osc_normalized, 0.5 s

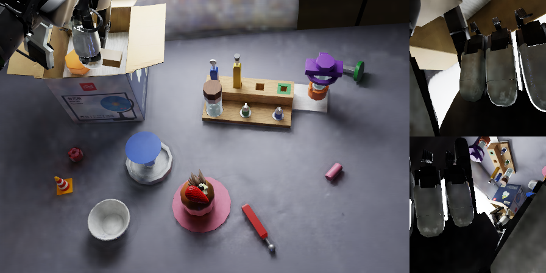R 354 -277 245, 1 0 -100, -99 -15 -1, 93, tips 34 133 69, 38 10 77, 22 73 5, 37 71 -9, 48 71 -25. L 599 223 149, -19 -52 -83, 97 1 -23, 26, tips 45 -96 69, 44 -44 73, 22 -72 11, 34 -72 -3, 47 -70 -18. Camera 136 -7 712, 47 7 -88, 1 -100 -8

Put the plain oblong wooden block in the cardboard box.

[0.000, 0.000, 0.000, 0.000, 0.000, 0.000, -1.00, 0.000, 0.000, 0.000, 0.000, 0.000, 0.000, 0.000, 0.000, 0.000, 0.000, 0.000, 0.000, 0.000, 0.000, 0.000, -0.003, 0.010, -0.079, -0.003, -0.003, -0.001, 0.73, 0.000, 0.000, 0.000, 0.000, 0.000, 0.000, 0.000, 0.000, 0.000, 0.000, 0.000, 0.000, 0.000, 0.000, 0.000]
